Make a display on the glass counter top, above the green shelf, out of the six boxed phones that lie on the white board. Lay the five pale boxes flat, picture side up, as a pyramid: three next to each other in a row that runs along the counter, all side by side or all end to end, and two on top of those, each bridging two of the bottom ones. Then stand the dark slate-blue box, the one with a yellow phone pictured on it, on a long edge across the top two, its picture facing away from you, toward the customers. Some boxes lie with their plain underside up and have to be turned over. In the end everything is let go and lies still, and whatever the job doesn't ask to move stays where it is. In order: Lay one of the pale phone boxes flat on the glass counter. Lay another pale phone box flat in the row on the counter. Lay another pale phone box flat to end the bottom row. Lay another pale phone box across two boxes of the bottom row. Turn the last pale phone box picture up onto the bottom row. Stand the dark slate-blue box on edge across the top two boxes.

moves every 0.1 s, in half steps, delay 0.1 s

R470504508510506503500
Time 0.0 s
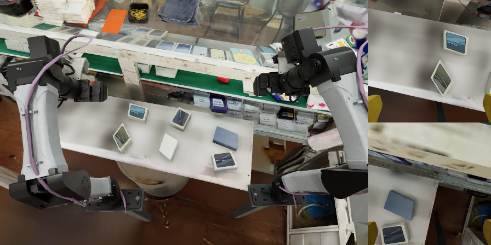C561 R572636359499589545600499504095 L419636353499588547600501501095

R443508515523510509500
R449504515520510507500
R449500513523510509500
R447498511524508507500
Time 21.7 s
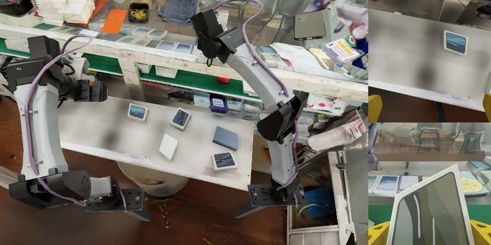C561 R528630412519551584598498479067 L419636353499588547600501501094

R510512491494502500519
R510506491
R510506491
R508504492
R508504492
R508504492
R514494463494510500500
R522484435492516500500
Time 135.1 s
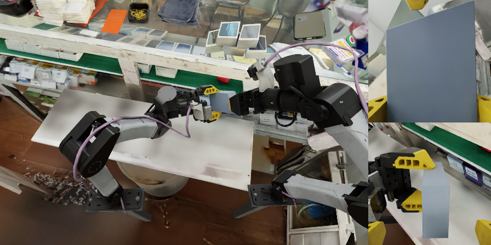C561 R541628344448568552583526549081 L530648356598498520516571432068

R490514529506504506494
R487518527504504506494
R485512527504504506500
R483512527504502504500
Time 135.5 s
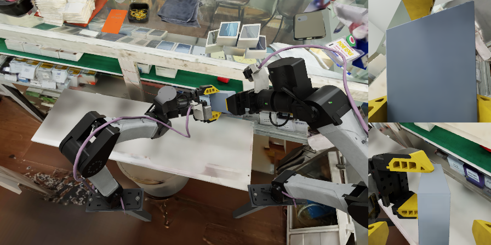C561 R538633347448567553583526549075 L530648356598497520516571432068

R482514527
R482518527
R483518525
R483514523
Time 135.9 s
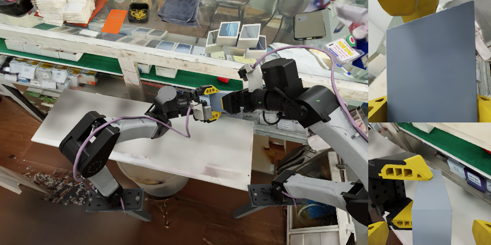C561 R536636351448566554583526549075 L530648356598497520516571432068

R485510519
R489508513
R490512509498502502500
R492514506
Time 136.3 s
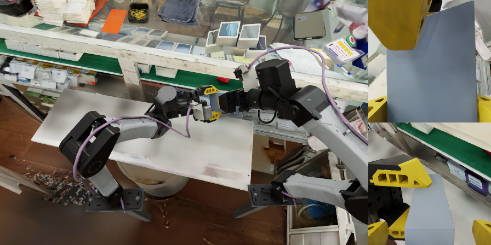C561 R535639353448566554583526549075 L530648356598497520516571432068

R492514506496502500500
R494514504496502498500
R496508502
R498504502
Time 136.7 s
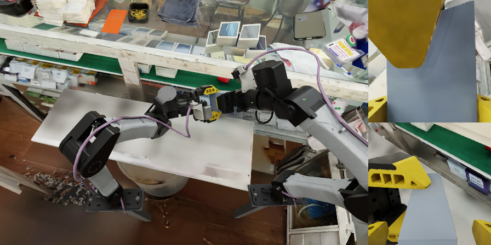C561 R534641354449567553584526548075 L530648356598497520516571432068

hold
hold
R500500500498502502460
R500500500498502502460
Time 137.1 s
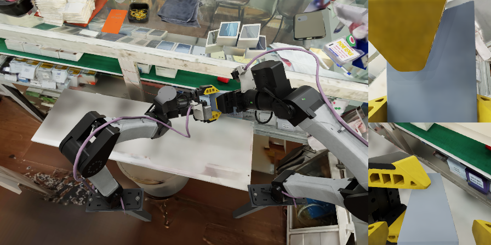C561 R534641354449567553584526548057 L530648356598497520516571432068

R500502500498500500460
R500502500498500500480
R502502502498500500483
R502502502498500500483
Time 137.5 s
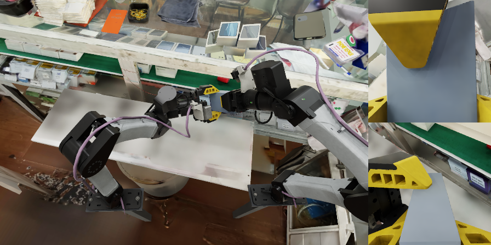C561 R533641354448567553584526548035 L530648356598497520516572432068

R502502500498500500483
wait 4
L500502500498500500527
L500502500498500500527
L502504500498500502520
R500492502 L502522502492500504500
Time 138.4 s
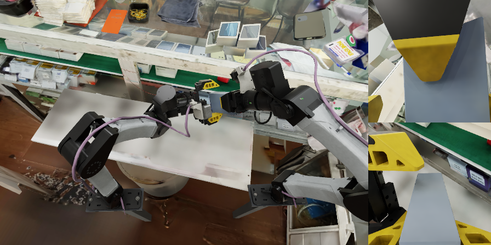C561 R533642354449569552584526547034 L530645356598495520517573434093

R500492500 L502524502492498506500
R500492500 L502524502492500506500
R500492500 L502524502492500506500
R500492502 L502524502492498506500
R500492500 L476526497492498506500
R500492500 L447526491492498506500
R500492500 L421532486492498506500
R502494500 L407540485490498507500
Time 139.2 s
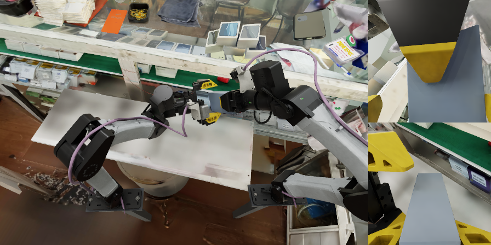C561 R533642354448568552583528548034 L526643354598493519518574435094

R506496500 L427550490488498509500
R482462505509488510490 L445578481479504515500
R462428506513476521490 L451596479473508518500
R451396517518470531490 L453600485469506520500
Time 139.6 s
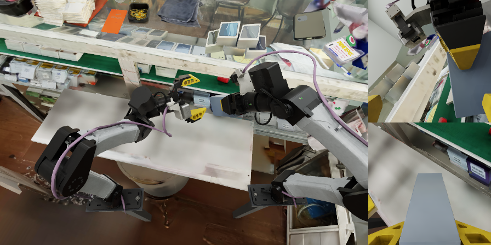C561 R534645352450572548584527547034 L513636353597486522524578442094

R445366523524468539490 L461594486469506518500
R449358527528470538490 L475588487469506516500
R453358527530470538490 L487590491469506516500
R456360531530468538490 L496592494467504518500
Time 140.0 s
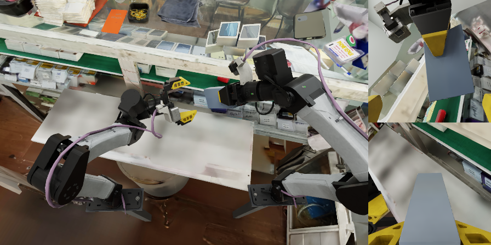C561 R529635355438565543575535556034 L506637352597487521523579443094

R458362532532470538490 L500590498467504516500
R462360536534470538490 L502590500467502516500
R464356538538468540490 L502592502467502518500
R468354538540468540490 L502592502467502518500
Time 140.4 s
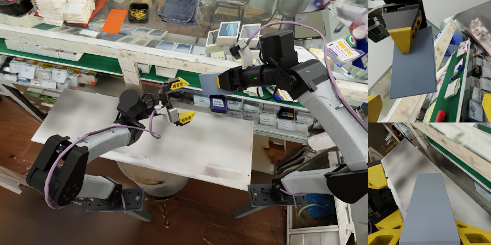C561 R526623363426554540565541564034 L505637351597487520523579443094

R475354546544468538490 L502592502467502518500
R481356547546468537490 L502592502467502518500
R485362545548470535490 L502592504467500518500
R497370546550468533490 L502592504467500518500
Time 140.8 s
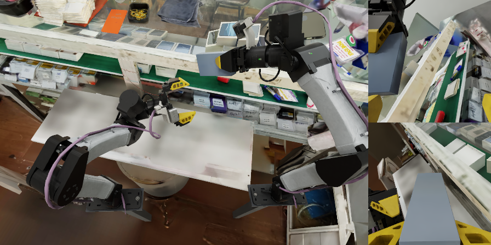C561 R525613371418543538556542572034 L505637351597487519522579443094

R505376548552468531490 L502592504467500518500
R508382542552468529490 L502592504467500518500
R518394541554468525490 L502592504467500518500
R526402539555466523490 L502584504469500516500
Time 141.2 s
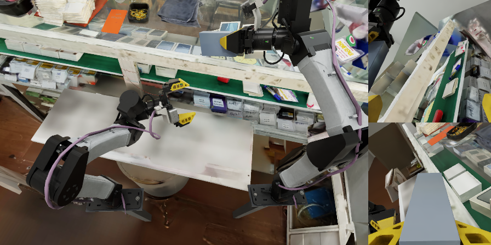C561 R528604385411528536545538581034 L505640350597489520521577440094

R528408532553468521490 L502566506475500513500
R536420534553470517490 L502548506482500509500
R540430530551470515490 L502534506486500507500
R542432526551472513490 L502532504488500507500
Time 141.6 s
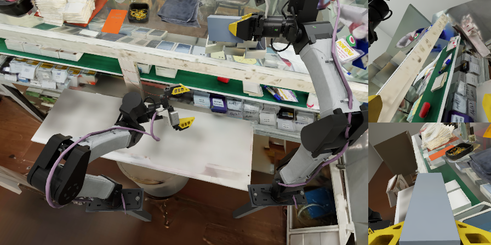C561 R535600396407517532536530588034 L505644350598493520518574436094

R548442527551474511490 L502530504488500507500
R547448523546474507490 L502530504488500505500
R541450514544476505490 L502530504488500505500
R532454506540478504490 L502528504488500505500
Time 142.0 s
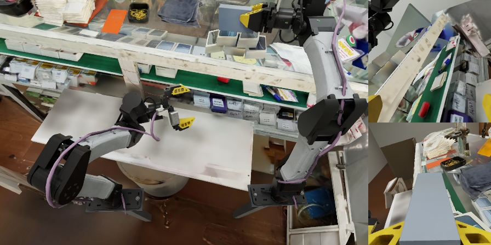C561 R544599404405510529531521593034 L505645350598494520518574435094

R526460497534480504490 L502526504490500505500
R518460493532482504490 L502526504490500505500
R516462491528484502490 L502526504490500505500
R511462489526486503490 L502526504490500505500
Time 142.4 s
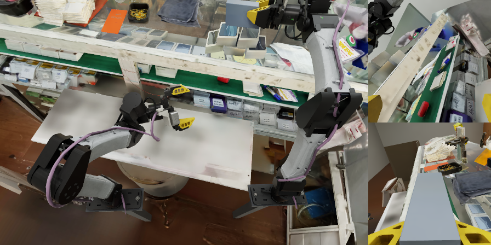C561 R549599409404506526526514595034 L505645350598494520518574435094

R509464489522488501490 L502526504490500505500
R509468489520490501490 L502522504490500505500
R510468491520492501490 L500516502492500504500
R512474491516492501490 L500510502
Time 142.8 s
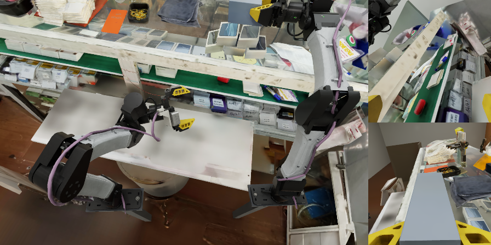C561 R551598410403505525525510596034 L505647351598496520517572433094

R510474493518492501490 L500506502
R506474492516492499490
R503472488516494499490
R499468482514494499490
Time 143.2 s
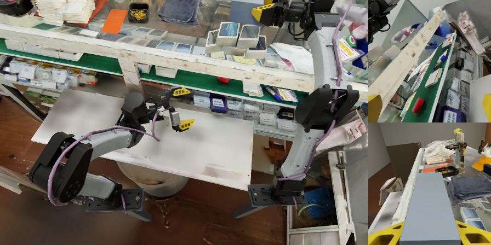C561 R553599412403504524525507597034 L505648351598497521517571432094

R499472478512494501490
R499472478510494501490
R499472478510494501490
R499462474512494499490
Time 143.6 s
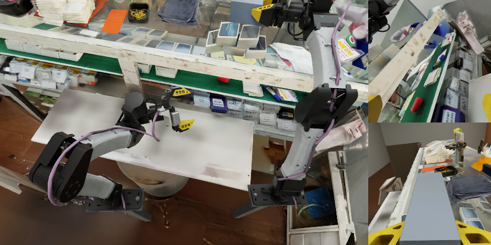C561 R553600413403504524524508597034 L505648351598497521516571431094

R499460474514494499490
R498460472514494499490
R499466476512494499490
R499472478510494501490
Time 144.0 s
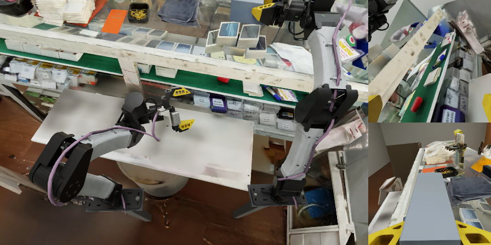C561 R553599412403504524524507597034 L505649351598498521516571432094

R499470478510494501490
R499470480512494501490
R499466476512494499490
R499464476512494499490
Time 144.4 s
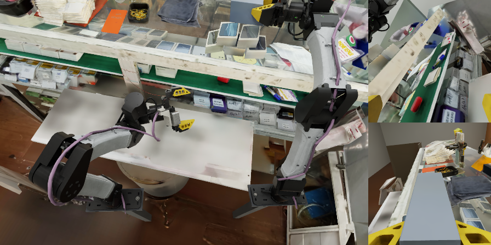C561 R553600413403504524524508597034 L505649351598498521516571431094

R499464476512494499490
R499468478512494499490
R499476482510494501490
R499478482508494502490
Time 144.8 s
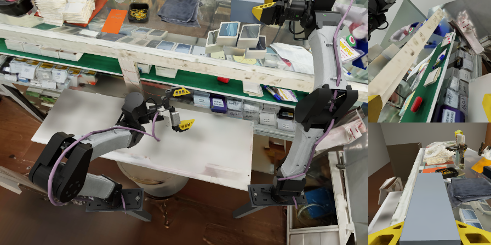C561 R552598412403504524524506597034 L505649351598498521516571431094

R499478482508494502490
R499472480510494499490
R499468478512494499490
R499468478512494499490
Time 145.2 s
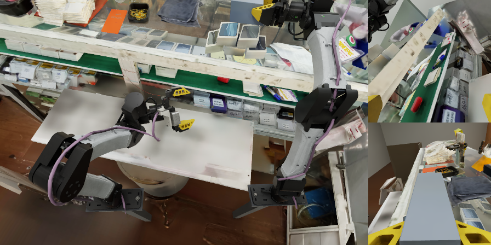C561 R552599412403504524524507597034 L505648351598497521516571432094

R499472480510494501490
R499474482510494501490
R499476482510494501490
R499472478510494499490
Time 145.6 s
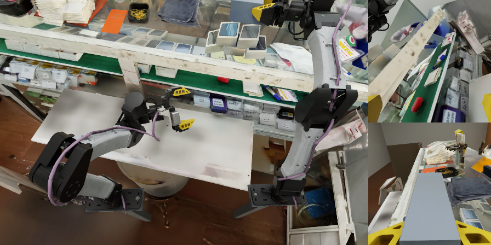C561 R552599412403504524524507597034 L505648351598497521516571432094

R499470478510494499490
R499468476510494499490
R499470480510494501490
R499476482510496501490
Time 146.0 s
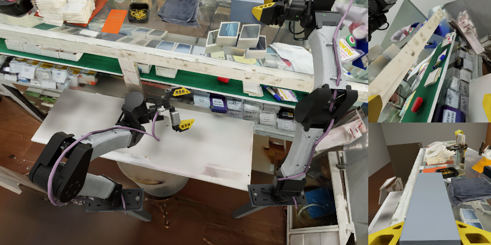C561 R552598412403504524524506597034 L505648351598497521516571432094

R499476482510496501490
R499472480510496499490
R499458474514496499490
R498454472514496499490
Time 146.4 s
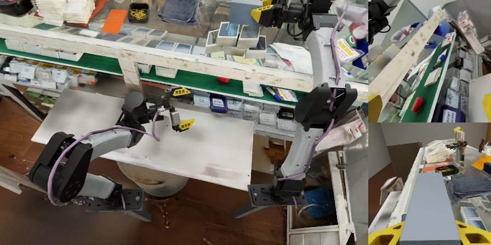C561 R553601413403504523524508597034 L505648351598497521516571432094

R499462476514496499490
R499464476512496499490
R499464476512496499490
R499464476512496499490
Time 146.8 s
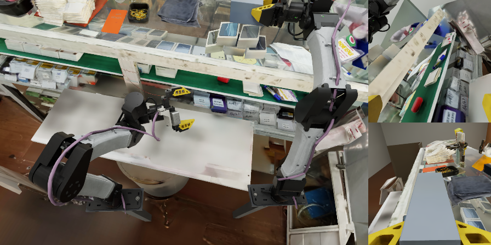C561 R552600412403504523524508597034 L505648351598497521516571432094

R499462476514496499490
R499462478514496499490
R494476472514494499490
R490490471512494497490
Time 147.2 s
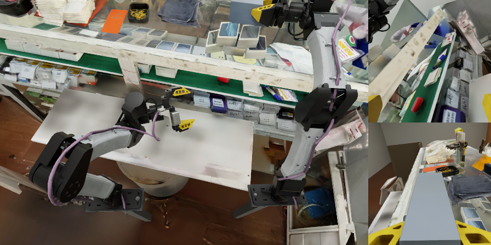C561 R552600412403504523524508597034 L505648351598497521516571432094

R488504469512492497490
R484504465512492495490
R486498467514494497490
R488498471514494497490
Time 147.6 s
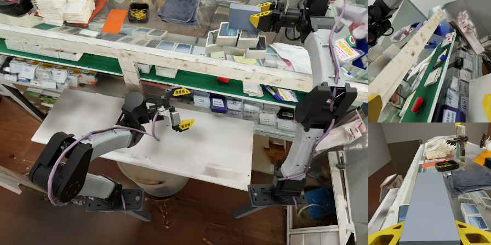C561 R553606413403506523523506597034 L505648351598497521516571432094

R489508479508494500490
R489518489502494500490
R491516490
R491516490494496502490
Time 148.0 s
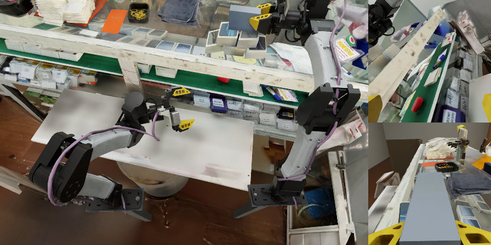C561 R552606411403505523523499597034 L505648351598497521516571432094

R489516491492496500540
R492514492490496501540
R492512494490496501540
R490508495492496500518
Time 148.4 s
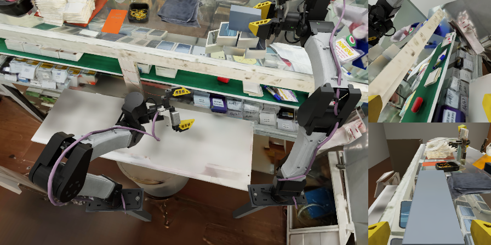C561 R552607411403505523523499597076 L505648351598497521516571432094

R492506494494496500511
R492506494494496502500
R492506496494496502500
R492506496494496502500
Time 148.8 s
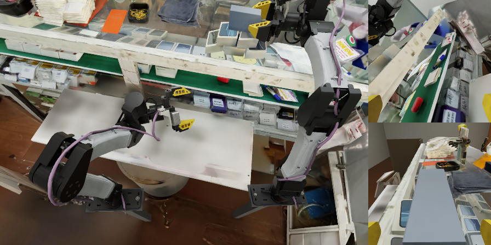C561 R552608411403505523523499597089 L505648351598497521516571432094

R492502492494496500500
R490502493494496500500
R490502493492496500500
R492502494494496500500
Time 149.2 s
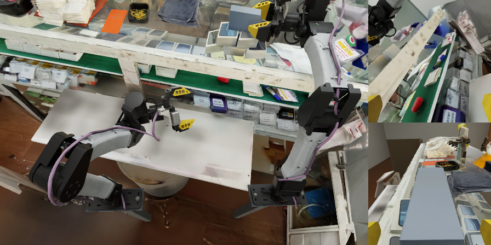C561 R552608411403505523523500597089 L505648351598497521516571432094

R492500494494496500500
R496482494496498504500
R502464494496500506500
R510434491496500508500
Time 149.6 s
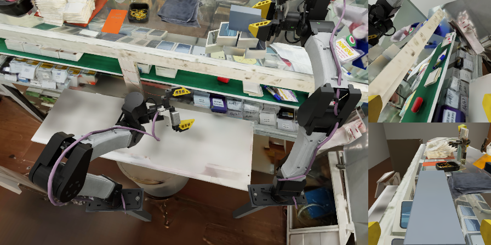C561 R552606411403504523523500597089 L505648351598497521516571432094

R515406485497502510500
R519392483501500510500
R521396483500500508500
R517418487496498506500
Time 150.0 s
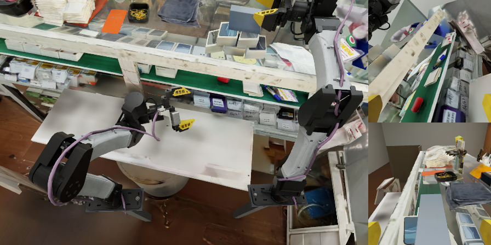C561 R554594410403500524524499597089 L505648351598497521516571432094

R514444495492498504500
R508486508484498505500
R507512516480498503500
R505522518480500503500
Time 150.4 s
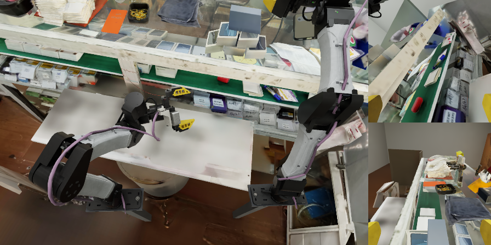C561 R556582407403498523523495597089 L505648351598497521516571432094

R505520516484500503500
R505518512486500503500
R503516512486500503500
R503516510488500501500
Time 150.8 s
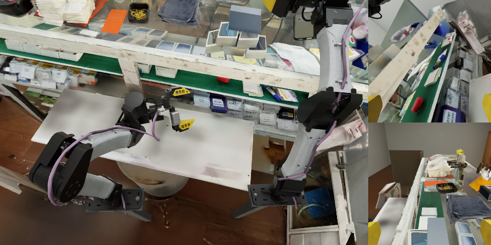C561 R556583408403498523523497597089 L505648351598497521516571432094

R502512508490500501500
R502512508490500501500
R503516510490500501500
R503516512490500501500
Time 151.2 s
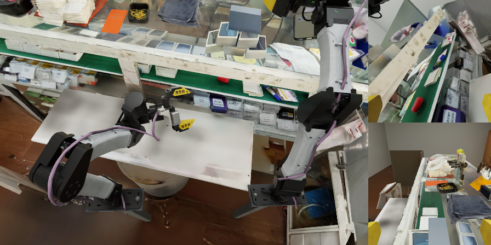C561 R556583407403498523523498597089 L505648351598497521516571432094

R503516512490500501500
R503516512492500500500
R503516512490500501500
R503516512490500503500
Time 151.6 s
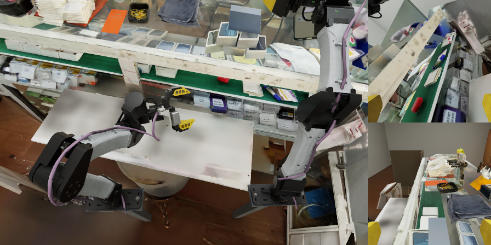C561 R556583407403498522523498597089 L505648351598497521516571432094

R503516512490500503500
R503518510492500500500
R502508504492500500500
R502504502
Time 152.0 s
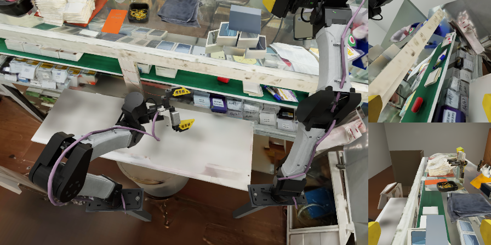C561 R556584408403499522522500597089 L505648351598497521516571432094

R502506504494500500500
R502510506492500500500
R502512508492500500500
R502512508492500500500
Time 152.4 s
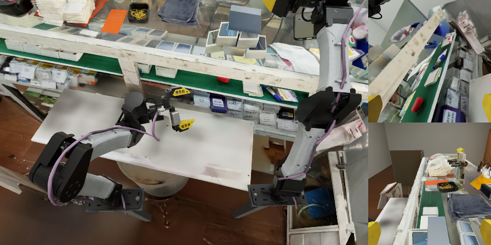C561 R556583408403499522522499597089 L505648351598497521516571432094

R502512508492500500500
R503514510492502500500
R505514510492502502500
R503516512492500502500
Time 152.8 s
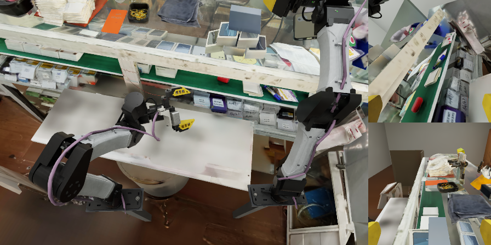C561 R556583407403499522522498597089 L505648351598497521516571432094

R503514510492500502500
hold
hold
hold
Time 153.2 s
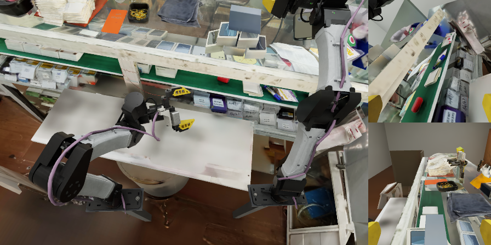C561 R556585409403498522522499597089 L505648351598497521516571432094

R502502500494502500500
R502502500494502500500
hold
hold
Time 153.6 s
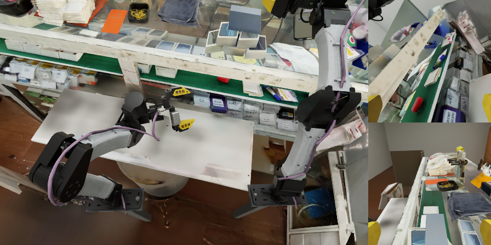C561 R556585409403498522522501597089 L505648351598497521516571432094

hold
hold
R502496498
R502496498
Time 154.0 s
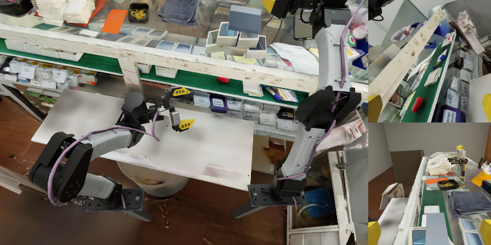C561 R556585409403499522522503597089 L505648351598497521516571432094

hold
hold
hold
hold
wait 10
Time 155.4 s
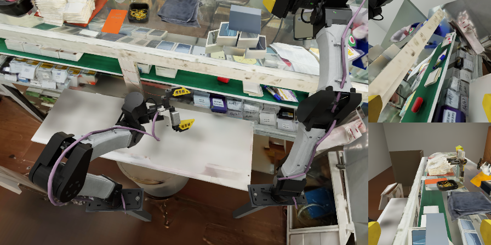C561 R557585409403499523523502597089 L505648351598497521516571432094

done
